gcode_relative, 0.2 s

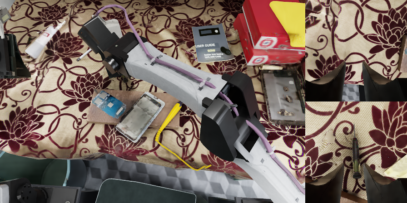R 414 145 50, 62 24 -75, 36 -93 1, 32. L 314 379 161, 55 0 -83, 1 -100 0, 27. Camera 54 -1 558, 43 5 -90, 5 -100 -3

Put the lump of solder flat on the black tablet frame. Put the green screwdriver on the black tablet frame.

T1 G91 G1 X0.4 Y0.0 Z-8.6 A-0.1 B0.1 C0.0 S33.2
T2 G91 G1 X0.0 Y0.0 Z0.0 A0.0 B0.0 C0.0 S26.6
